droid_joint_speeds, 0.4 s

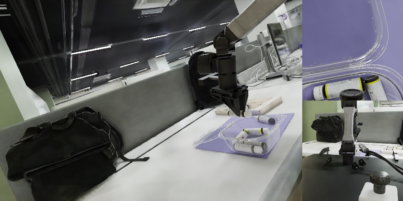R joints 13 106 88 -54 7 23, 373 79 114, 32 -6 -95, -19 -98 -1, 19. Camera 70 577 300, 86 -51 -6, -49 -79 -38

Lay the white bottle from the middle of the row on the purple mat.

[-0.26, 0.25, 0.36, -0.11, -0.02, -0.07, 1.00]
